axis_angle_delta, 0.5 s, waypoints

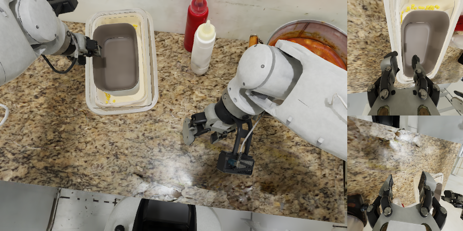R 341 -55 171, -38 38 -84, -5 90 43, 70. L 536 254 147, 29 -15 -94, 19 -96 21, 34. Camera 239 -9 771, 24 3 -97, 13 -99 0

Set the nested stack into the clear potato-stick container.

right position: 0.0 0.0 0.0; rotation: -0.93 -0.34 0.09 0.1; gripper: 7.0
left position: -2.8 0.1 6.2; rotation: 0.58 -0.81 -0.10 0.4; gripper: 6.9
